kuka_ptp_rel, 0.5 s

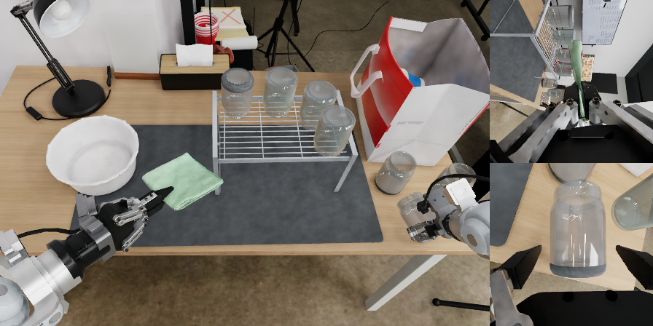R joints 76 37 -143 95 106 -22 6, 543 -490 48, 46 -13 -88, 26 -93 27, 101. L joints 77 50 -21 -132 157 12 41, 476 103 326, 69 -70 -15, 18 -4 98, 6. Camera 153 14 857, 58 -6 -81, -5 -100 4

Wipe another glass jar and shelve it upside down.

R: PTP_REL {A1 -2.97, A2 1.12, A3 0.59, A4 -1.78, A5 0.50, A6 1.69, A7 -0.41}
R: GRIP(97.3)
L: GRIP(0.0)
